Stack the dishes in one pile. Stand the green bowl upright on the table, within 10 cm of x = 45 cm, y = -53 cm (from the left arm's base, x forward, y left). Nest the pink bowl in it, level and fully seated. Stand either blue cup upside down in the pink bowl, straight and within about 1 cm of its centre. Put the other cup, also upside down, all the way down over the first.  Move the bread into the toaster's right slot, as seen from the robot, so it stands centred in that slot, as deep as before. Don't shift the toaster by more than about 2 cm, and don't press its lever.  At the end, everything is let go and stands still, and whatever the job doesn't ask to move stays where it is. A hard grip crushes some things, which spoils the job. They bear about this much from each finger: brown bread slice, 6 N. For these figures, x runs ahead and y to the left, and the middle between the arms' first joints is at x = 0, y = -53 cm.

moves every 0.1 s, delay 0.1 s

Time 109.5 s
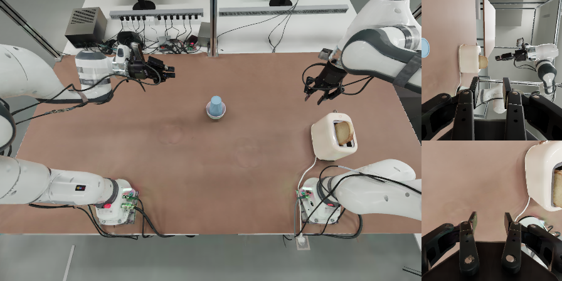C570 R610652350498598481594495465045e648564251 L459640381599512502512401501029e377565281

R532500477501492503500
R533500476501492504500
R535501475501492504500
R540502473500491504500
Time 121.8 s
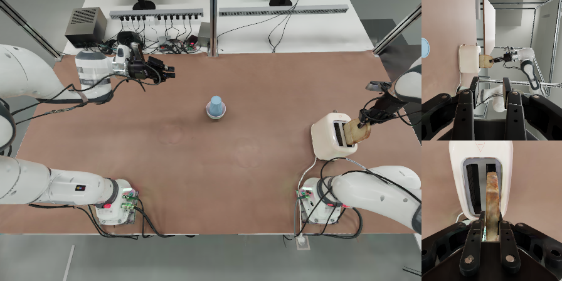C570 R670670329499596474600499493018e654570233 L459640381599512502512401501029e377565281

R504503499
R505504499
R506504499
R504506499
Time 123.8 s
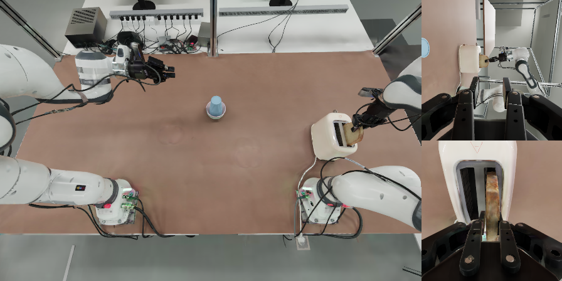C570 R671680329499596474600499493018e654568237 L459640381599512502512401501029e377565281

R500502500
hold
hold
hold
R498500500
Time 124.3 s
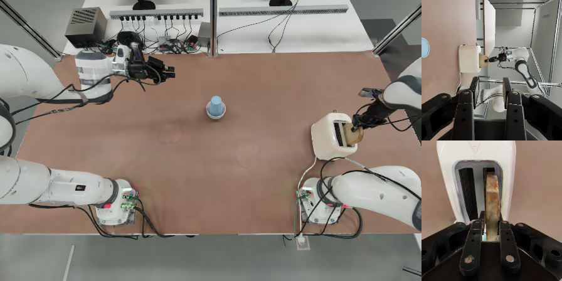C570 R671681329498596474600500493018e654568237 L459640381599512502512401501029e377565281

R498500500
R498500500
R498500500
R498499500
hold
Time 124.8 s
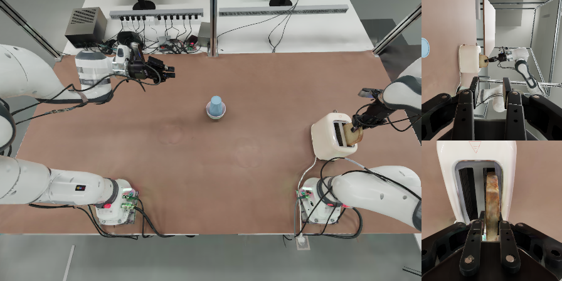C570 R671681329498596474600500493018e654568237 L459640381599512502512401501029e377565281

hold
hold
hold
R499499500500501500518
R499499500500501500518
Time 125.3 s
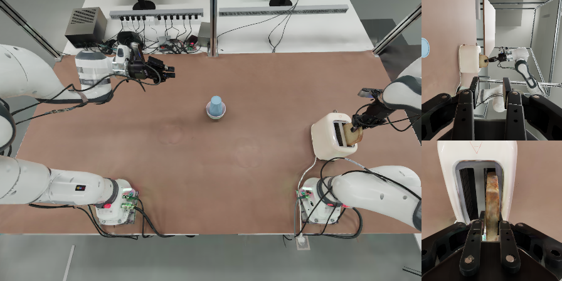C570 R671681329498596474600500493018e654568237 L459640381599512502512401501029e377565281

R499499500500501500518
R499499500500501500506
hold
hold
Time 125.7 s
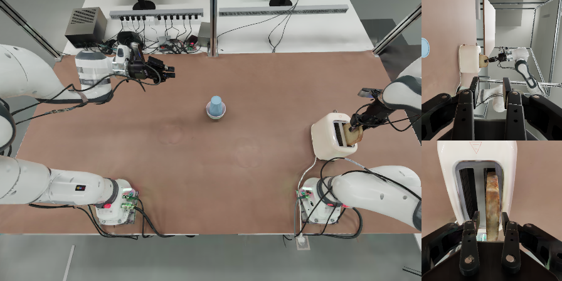C570 R671681329498596474600500492036e654568237 L459640381599512502512401501029e377565281

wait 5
R500492500
R500485500
R500470499
R500456500
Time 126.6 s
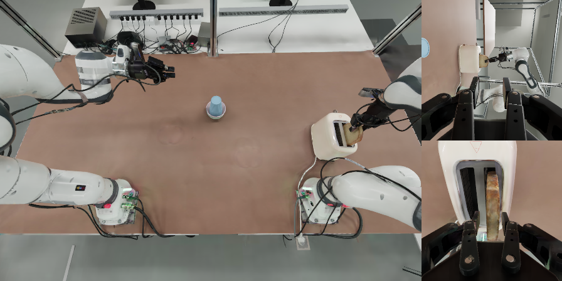C570 R671680329498596474600500492036e654569236 L459640381599512502512401501029e377565281

R499442505
R497434509
R495438524
R494445539
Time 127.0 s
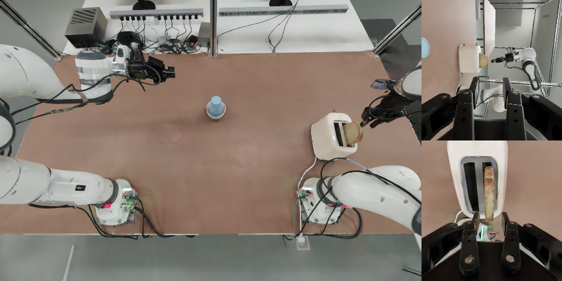C570 R672664329499597475600499492036e655571232 L459640381599512502512401501029e377565281

R493462543
R494477540497500501500
R495489535495500501500
R496495530495500501500
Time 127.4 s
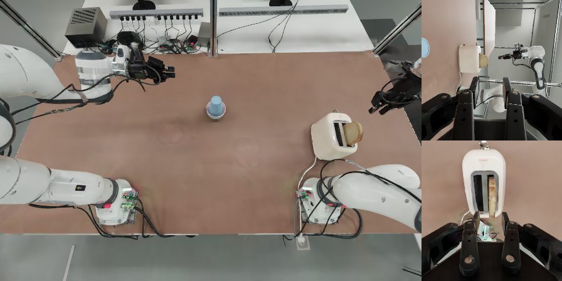C570 R671652338498598479600500492036e655569235 L459640381599512502512401501029e377565281

R496496525495499501500
R496497520496499501500
R496497518496499502500
R496497517496499502500
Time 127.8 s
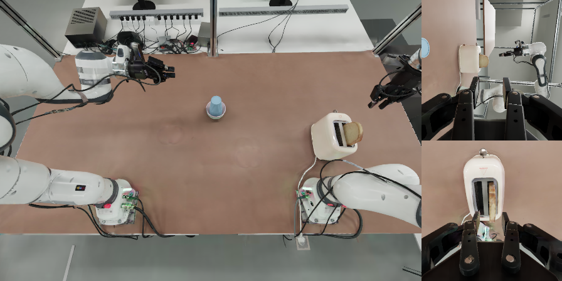C570 R672650343499597477600498491036e654567242 L459640381599512502512401501029e377565281

R495497517497499502500
R495497518497498502500
R495498517497498502500
R495499515497498502500
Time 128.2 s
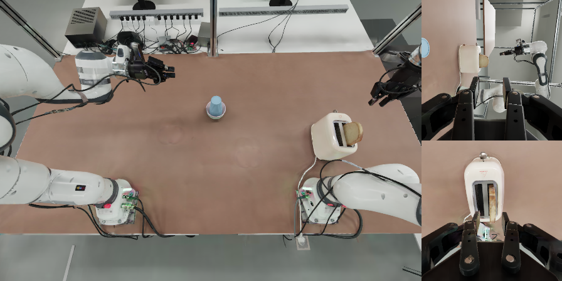C570 R672649345500597477600498491036e653566244 L459640381599512502512401501029e377565281

R495500512496498502500
R495501510496498503500
R495501510497498503500
R495502510497498503500
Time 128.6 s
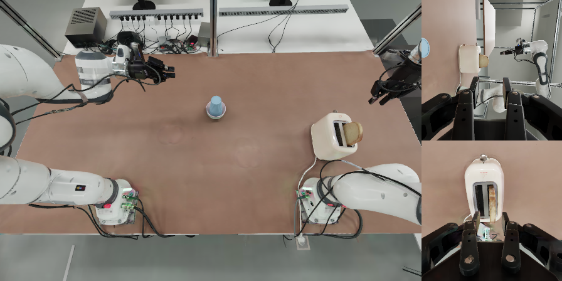C570 R672649346500597477600498491036e653566245 L459640381599512502512401501029e377565281

R495502509497498503500
R497502508497498502500
R499503506497499500500
R501503504
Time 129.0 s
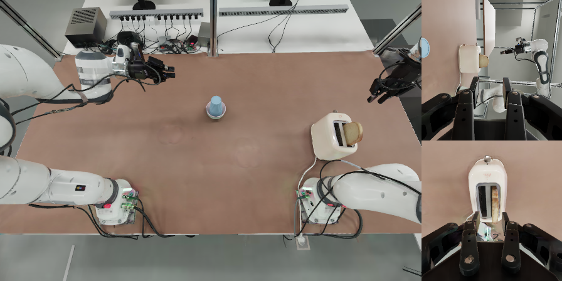C570 R670648348498597476600500492036e652565248 L459640381599512502512401501029e377565281

R501503501
hold
R500499497
R500498497
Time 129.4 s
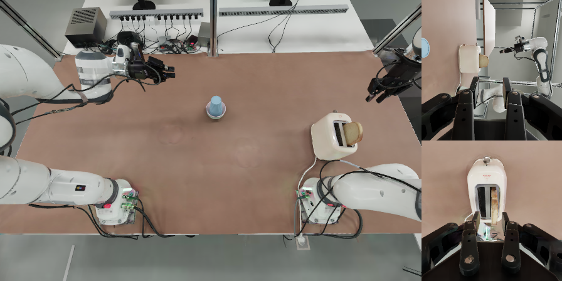C570 R670650350499596473600499492036e651564252 L459640381599512502512401501029e377565281

R500498497
R499499497
R499499498
R498499498
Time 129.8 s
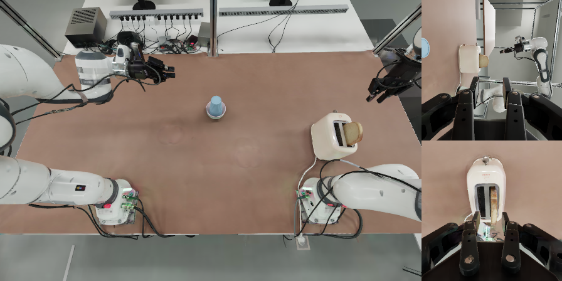C570 R671649349499596473600499492036e651564251 L459640381599512502512401501029e377565281

R498499498
R498500498
R499501498
R499502498
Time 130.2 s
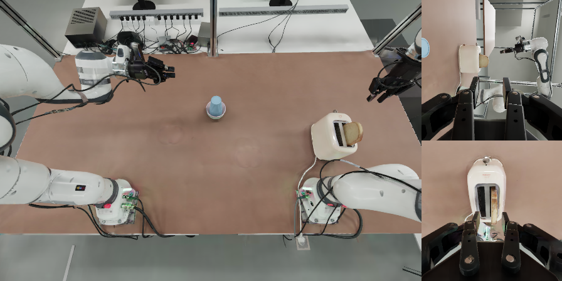C570 R671648349498597474600499492036e651564251 L459640381599512502512401501029e377565281

R499503498
R499503498
R499503499
hold
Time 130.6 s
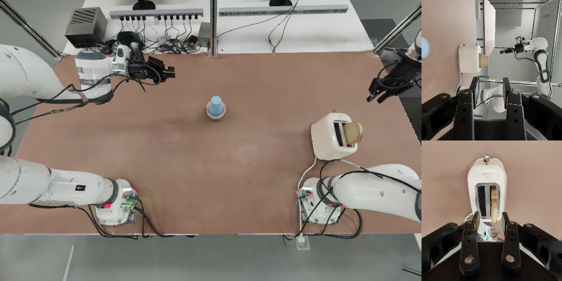C570 R670649349498596474600500492036e651564250 L459640381599512502512401501029e377565281

hold
hold
hold
hold
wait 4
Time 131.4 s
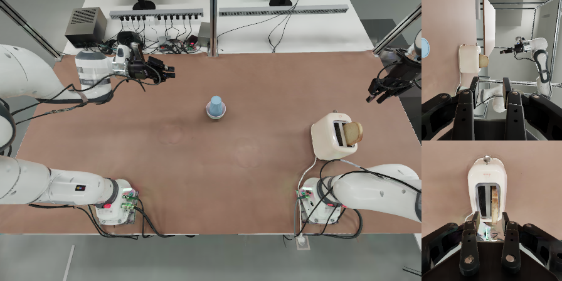C570 R670649349498597474600500492036e651565250 L459640381599512502512401501029e377565281

hold
hold
hold
hold
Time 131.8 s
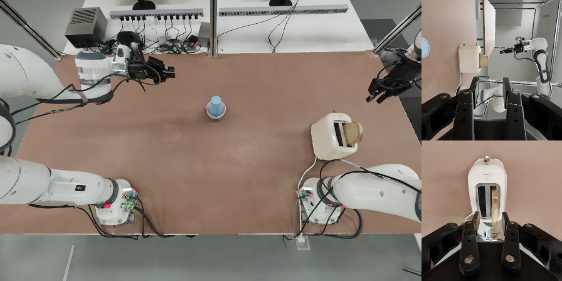C570 R670649349498597474600500492036e651565250 L459640381599512502512401501029e377565281

hold
hold
hold
hold
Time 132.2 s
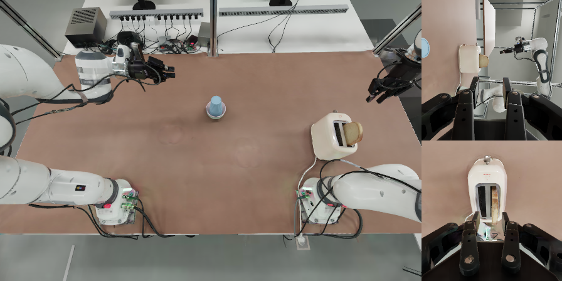C570 R670649349498597474600500492036e651565250 L459640381599512502512401501029e377565281

done
